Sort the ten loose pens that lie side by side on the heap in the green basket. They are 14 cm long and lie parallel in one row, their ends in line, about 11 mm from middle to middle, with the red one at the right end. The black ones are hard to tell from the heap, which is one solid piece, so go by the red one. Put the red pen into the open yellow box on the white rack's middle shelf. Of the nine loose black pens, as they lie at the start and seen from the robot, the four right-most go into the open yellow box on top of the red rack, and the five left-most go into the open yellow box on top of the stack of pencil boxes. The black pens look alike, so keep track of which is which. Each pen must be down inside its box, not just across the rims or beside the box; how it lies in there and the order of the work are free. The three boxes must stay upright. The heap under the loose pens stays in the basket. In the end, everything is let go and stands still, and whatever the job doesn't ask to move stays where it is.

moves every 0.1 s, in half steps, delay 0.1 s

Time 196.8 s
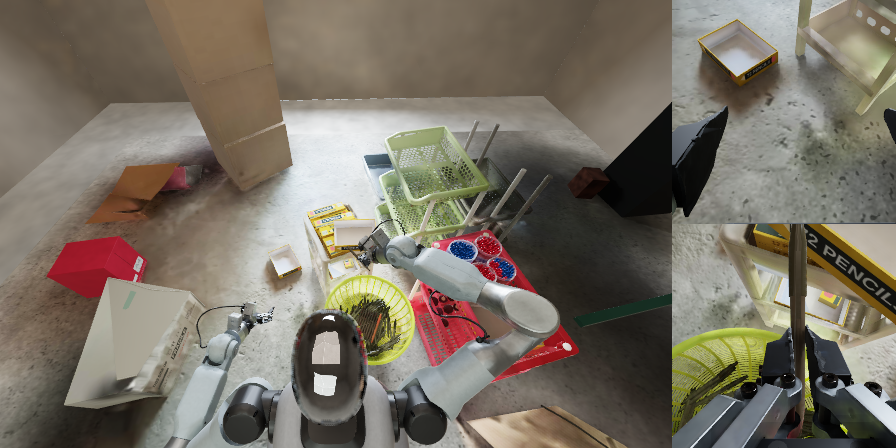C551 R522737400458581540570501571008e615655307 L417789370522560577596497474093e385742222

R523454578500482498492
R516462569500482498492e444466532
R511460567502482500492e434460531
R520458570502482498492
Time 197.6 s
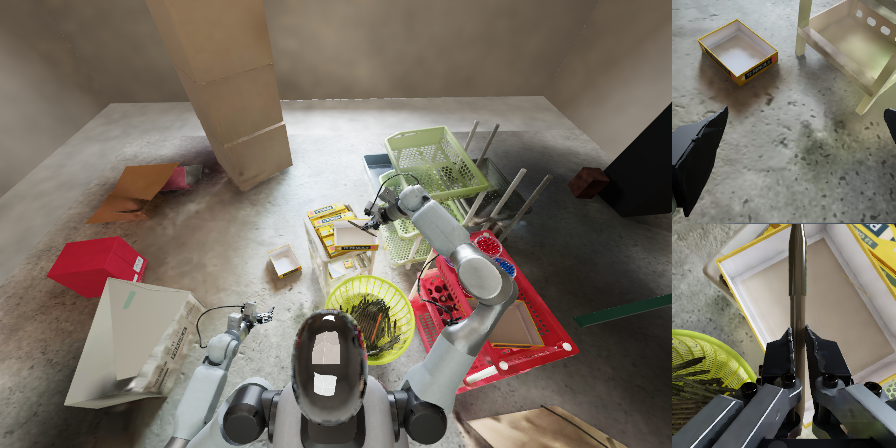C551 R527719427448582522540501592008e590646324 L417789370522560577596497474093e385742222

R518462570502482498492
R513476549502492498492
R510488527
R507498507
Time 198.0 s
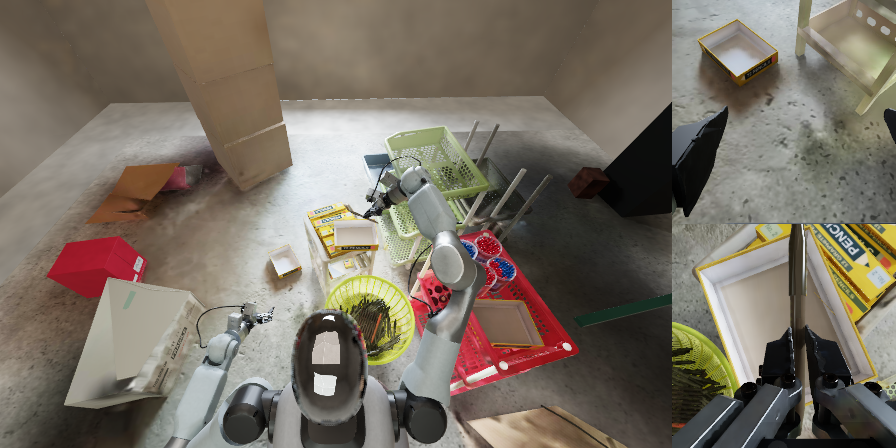C551 R529714435447583518533501594008e581650332 L417789370522560577596497474093e385742222

hold
hold
hold
L528494500496500501460
L557488502494502503460
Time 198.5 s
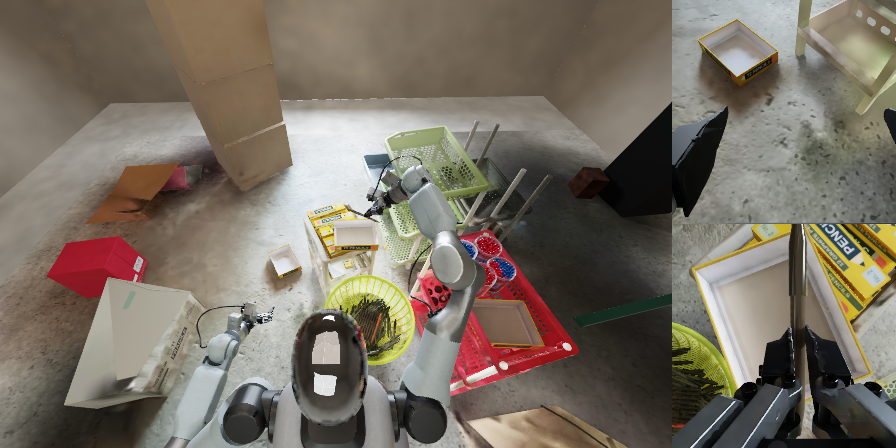C551 R529714436447583518533501594008e581650333 L418789370522561576597497474088e384742223

L579478505496504503460e471494540
L577478503494504503460e457480552
L577480499494504503469
L575480502494504503481
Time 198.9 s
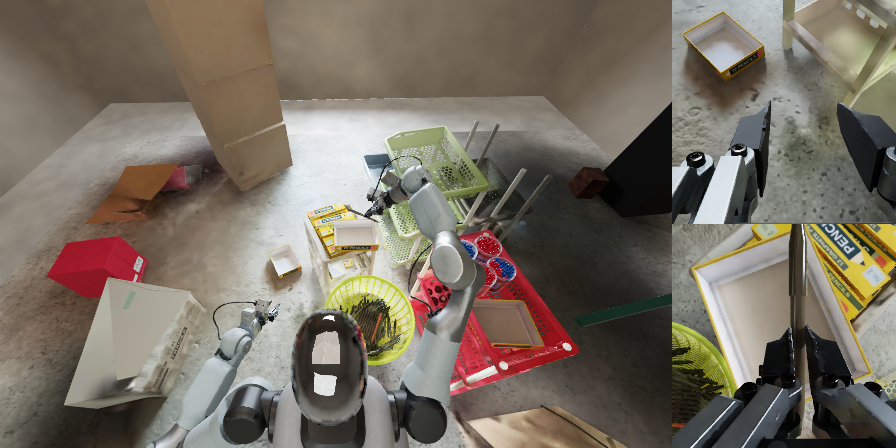C551 R529714436447583518533501594008e581650333 L431787371521565573597498474035e379742232

L577482501494504503493e451470586
L573482502494504503500
L577482499494504503500
L575480502494504503500e482496601
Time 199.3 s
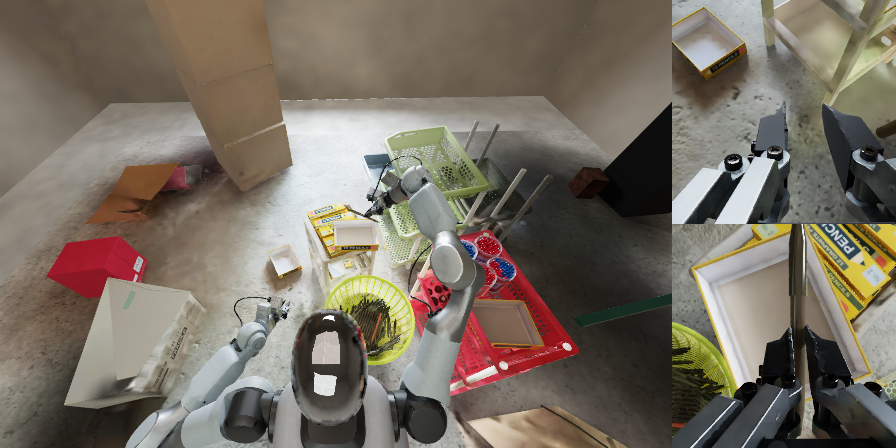C551 R529714436447583518533501594008e581650333 L445784371520569569596498473022e372739248

L575480502494506503500e489498607
L571480504497504505500
L573482502496504503500
L579482501494504501500e525522606
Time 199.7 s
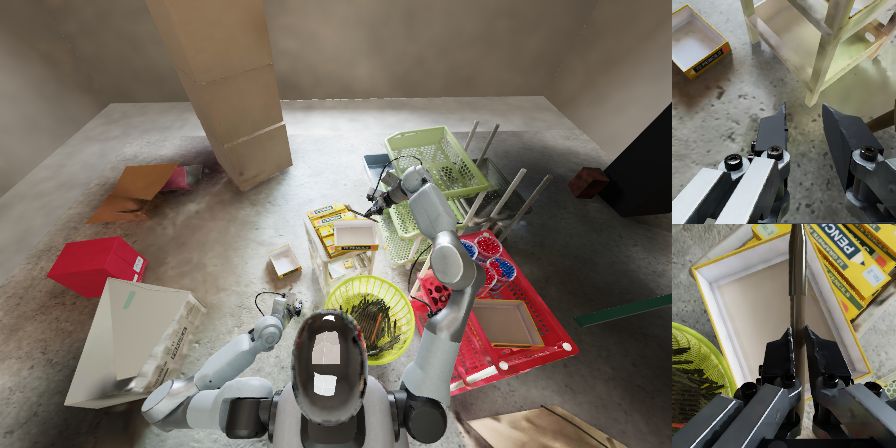C551 R529714436447583518533500594008e581650333 L460781371520573566596499472022e372742269

L573482502494504503500e535522604
L573484502494504503500
L570488498494504501500
L572488498494504501500e550518586
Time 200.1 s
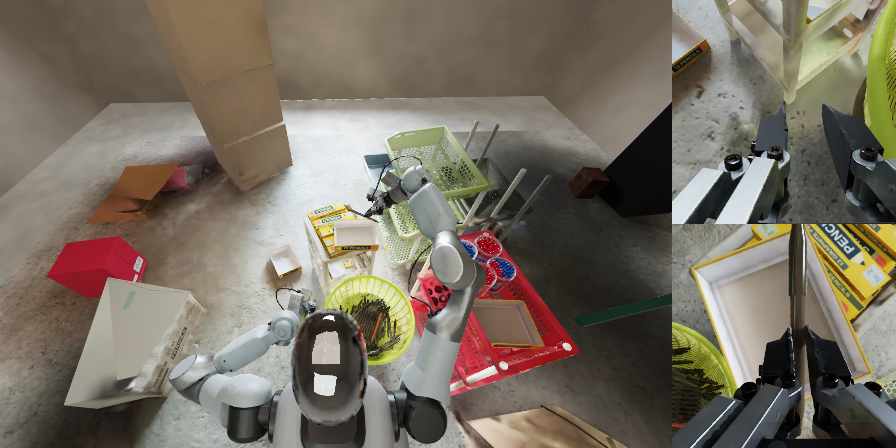C551 R529714436447583518533501594008e581650333 L475778371520576561595499470022e380748289

L570492496494504501500e548504586
L570492496496504501500
L570496492494504501500
L569494490494506501500e521416610
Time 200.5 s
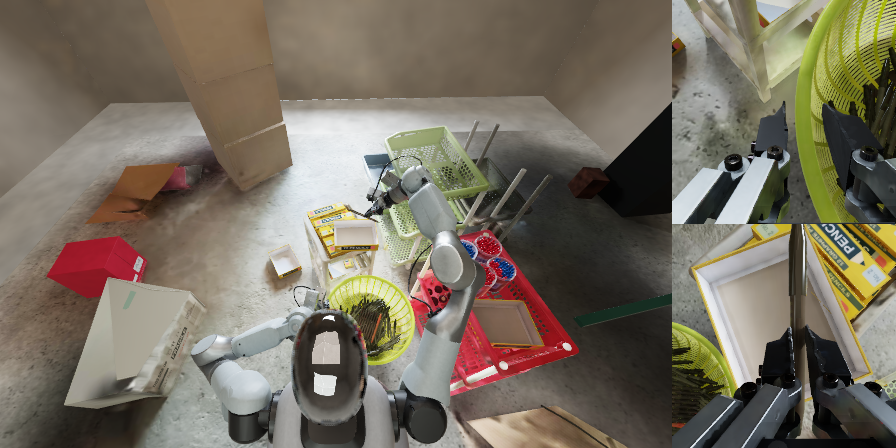C551 R529714436447583518533501594008e581650333 L490776369522579557595497468022e390748307

L564496493496506503500
L567498489496506501500
L567502487494506501500
L565500487496506501500e551456564
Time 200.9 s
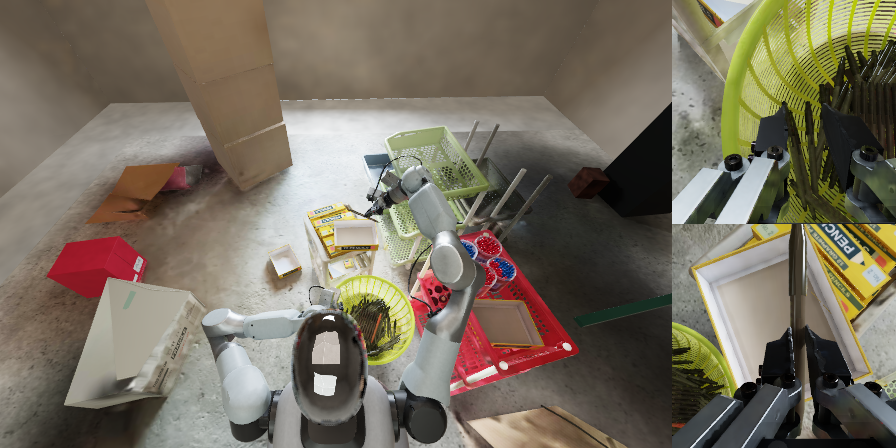C551 R529714436447583518533501594008e581650333 L504776366524582552593496464022e398736326

L565500487496506501500
L567502487494508499500
L567506487494506499500
L565508485494504499500e561466544
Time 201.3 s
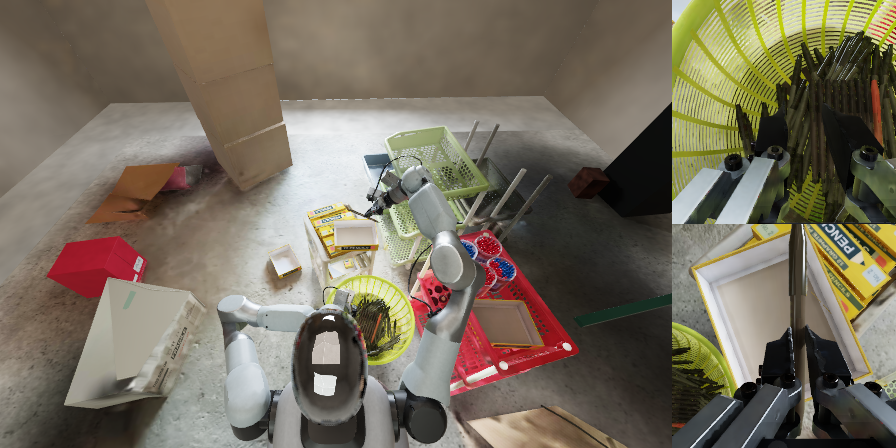C551 R529714436447583518533501594008e581650333 L518776362527584548591493459022e409731336

L564514483494504501500e560462542
L561518487496504501500
L558532480
L554540478496500499500e551488519
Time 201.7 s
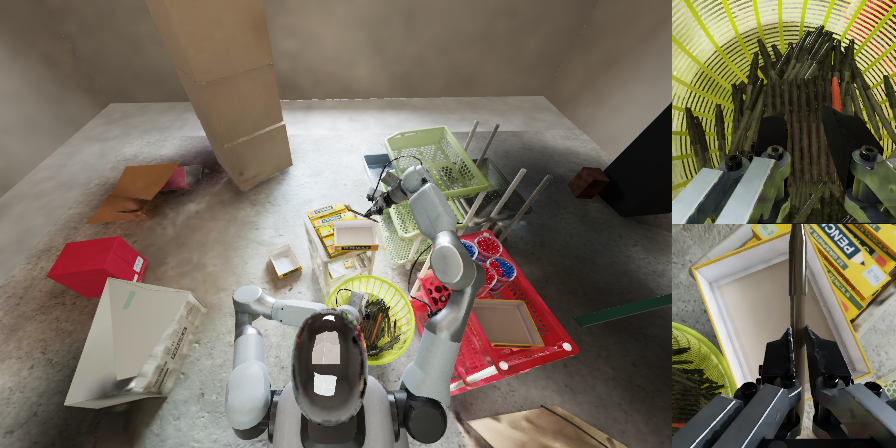C551 R529714436447583518533501594008e581650333 L532779359529585544590491457022e421727343

L543554474494500499500e545482518
L532554485496498501500
L524558483
L520550483498498500500e527498506
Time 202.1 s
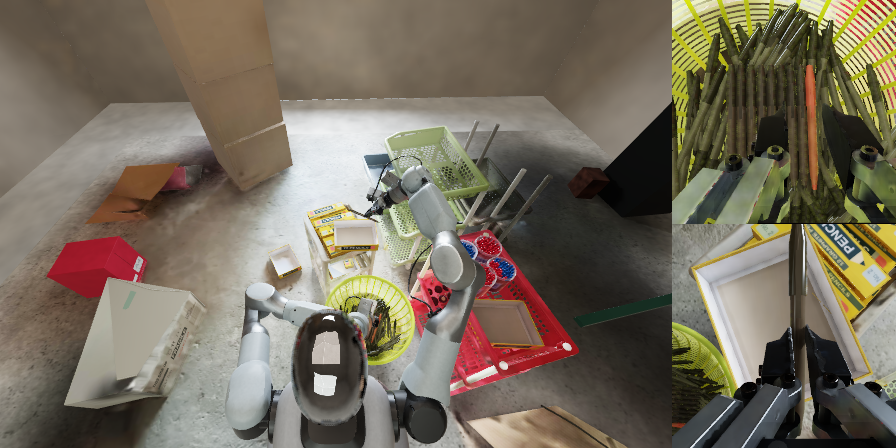C551 R529714436447583518533501594008e581650333 L540789354530586541590489458022e430727345

L514542484498496500500e523486509
L507520495
L506518497
L508520497498500498500e511488507
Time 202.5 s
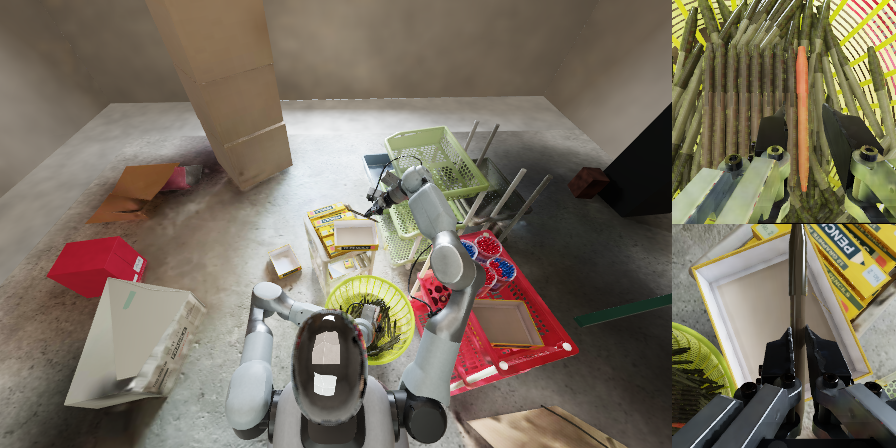C551 R529714436447583518533501594008e581650333 L543796351529586541591489459022e434727346

L507522491e513484506
L504514499
L506514497
L505514495
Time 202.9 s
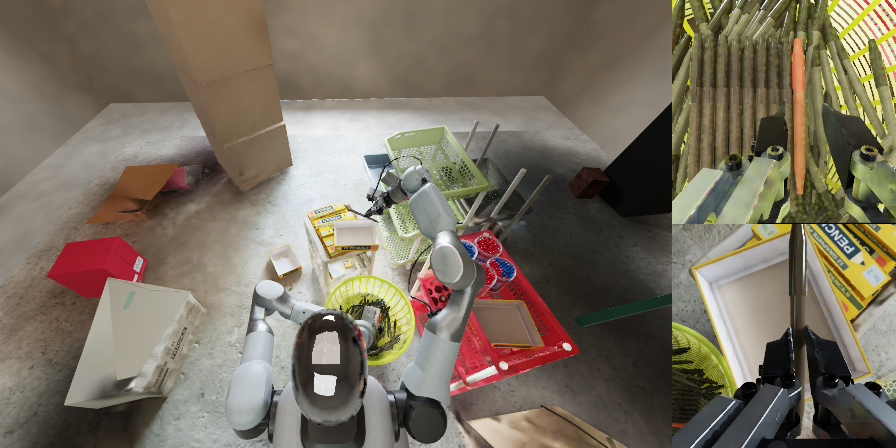C551 R529714436447583518533501594008e581650333 L544800350530587540591488460022e436725347

L507516493500498500500e515494504
L507514493e517492504
L504506499
hold
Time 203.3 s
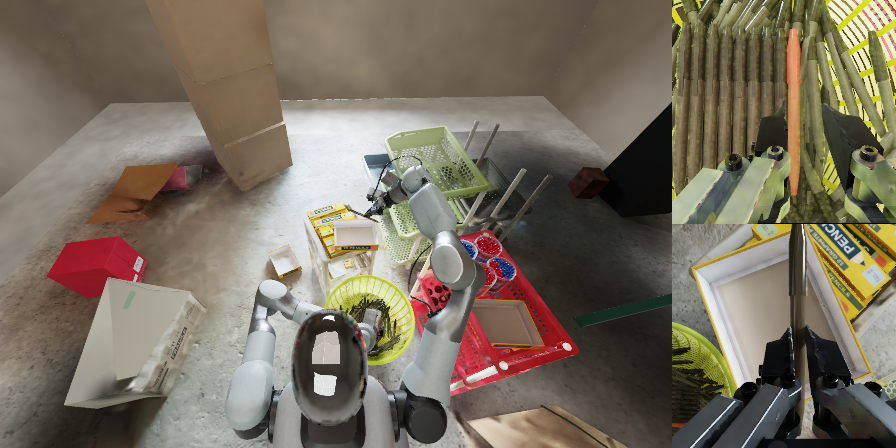C551 R529714436447583518533501594008e581650333 L545802349529587540591488460022e438725347

hold
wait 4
R496510503
R493522505
R489528506
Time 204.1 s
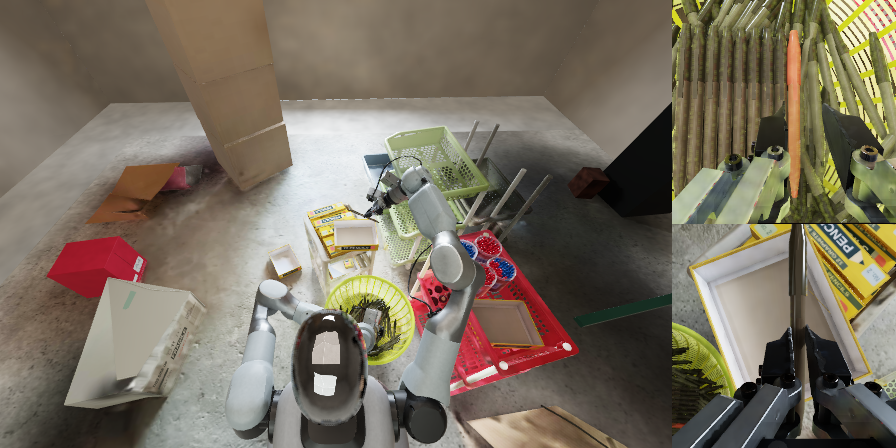C551 R529715436447583518533500594008e580650333 L545802349529587540591488460022e438725347

R486528504
R488526504500498502492
R488526504 Le505484505
R489526506 Le505482505
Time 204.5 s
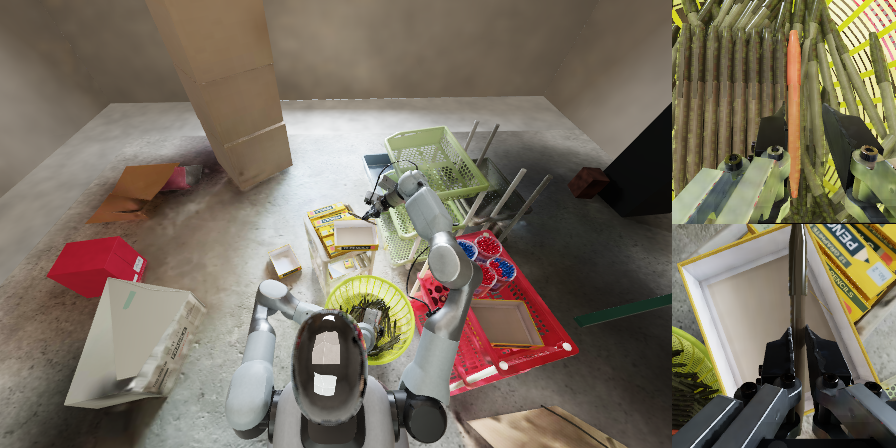C551 R527721437447583518533500594008e580653335 L545802349529587540591487460022e438725347

R489526506
R489528506
R489526506500498500492
R488526504 L499510496498500500490
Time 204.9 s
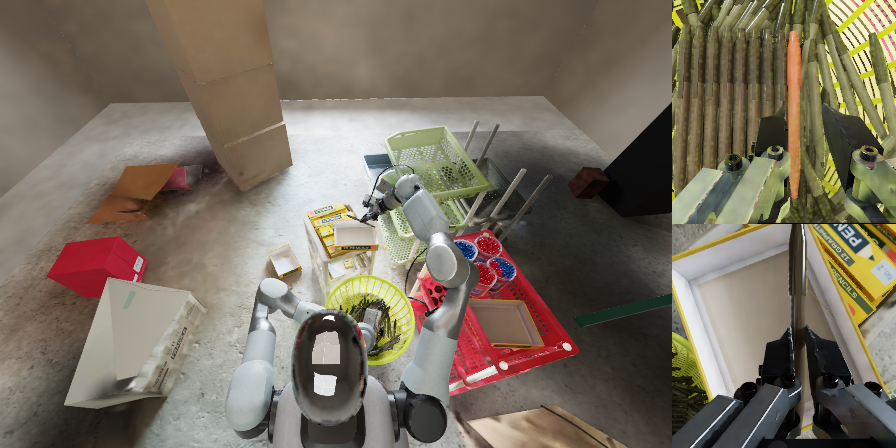C551 R526726438447583518533500595008e580655336 L545802349529587540591488460022e439723348

R491526505 L499518494498500502490
R493526505 L499524492499500504493
R490526503 L499522494
R488524504 L497520496
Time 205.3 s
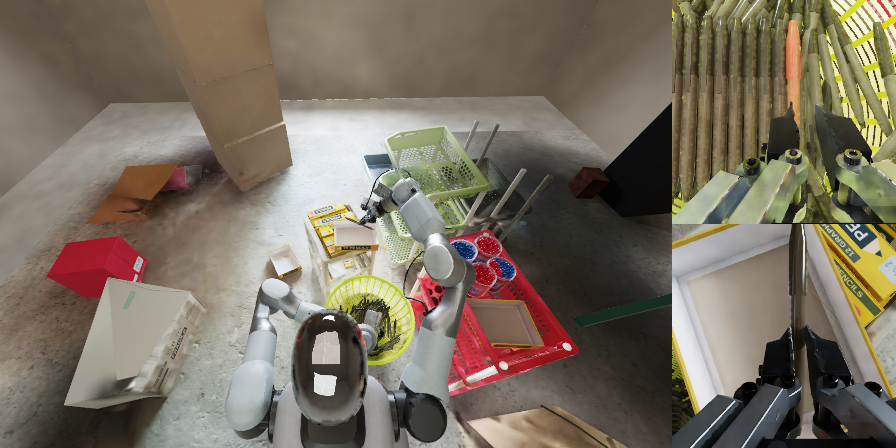C551 R524732440447583518532500595008e579657338 L545805349528587540591489460013e440724348

R492516503 L497514496
R494514501 L499512494
R496514503 L501512496498500502500
R496516501 L501514494
